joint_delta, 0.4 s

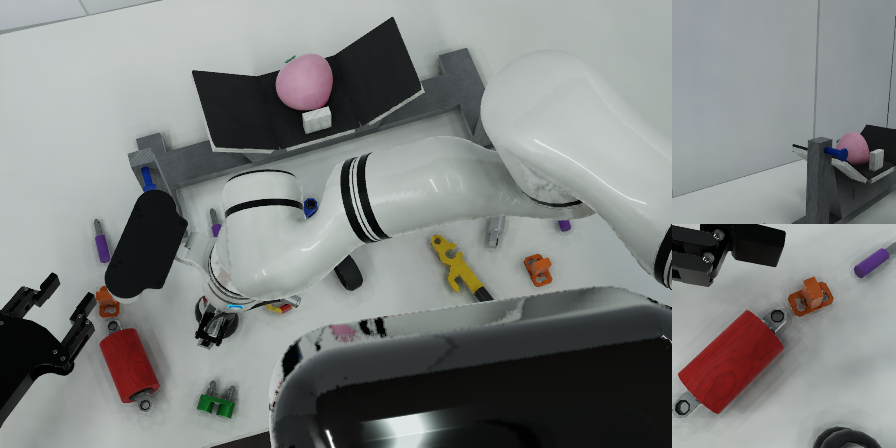R joints 93 125 -155 -48 -104 -51 207, 287 134 51, 13 21 -97, 85 -52 0, 42. L joints -2 -86 154 36 154 -78 -202, 309 269 131, 74 -64 -20, -66 -75 0, 36. Camera 16 71 922, 36 -9 -93, -24 -97 0

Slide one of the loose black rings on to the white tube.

R493516497525501510484458 L500500500500500500500501
